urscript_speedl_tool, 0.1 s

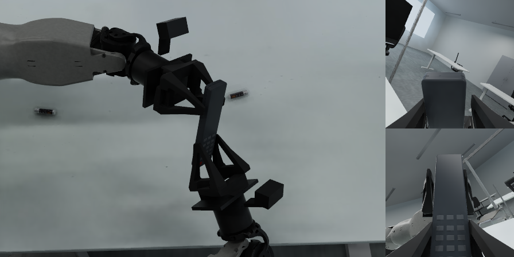R 24 623 246, -33 -51 79, 65 48 59, 38. L 23 560 290, 74 -26 -62, -66 -45 -60, 47. Camera 805, 0 91 41, 100 0 0

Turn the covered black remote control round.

speedl(in_tool([0.000, 0.000, 0.000, 0.00, 0.00, 0.00]), a=5) # right
rq_move(255) # right
speedl(in_tool([0.000, -0.005, 0.000, 0.00, 0.00, 0.00]), a=5) # left
rq_move(132) # left
